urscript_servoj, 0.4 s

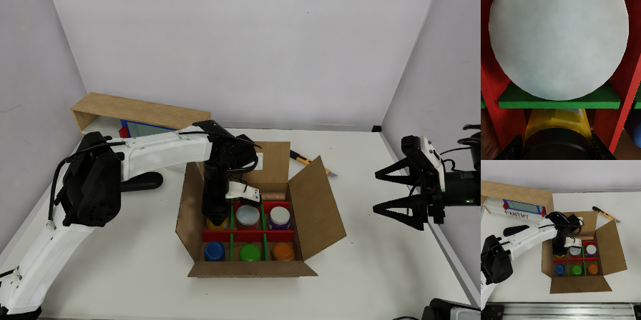R joints -11 56 58 -72 -64 -69, 190 -279 274, 31 85 -42, -94 33 0, 85. L joints -51 138 124 -77 0 37, 295 39 57, -1 2 -100, -100 -4 1, 57. Camera -183 -18 678, 74 0 -67, 2 -100 2
servoj([-0.1860, 0.9772, 1.0041, -1.2564, -1.1108, -1.2003]) # right
rq_move(25) # right
servoj([-0.8870, 2.4172, 2.1639, -1.3396, 0.0033, 0.6450]) # left
rq_move(101) # left

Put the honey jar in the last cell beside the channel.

rq_move(24) # right
servoj([-0.8878, 2.3869, 2.0818, -1.2705, 0.0003, 0.6440]) # left
rq_move(210) # left
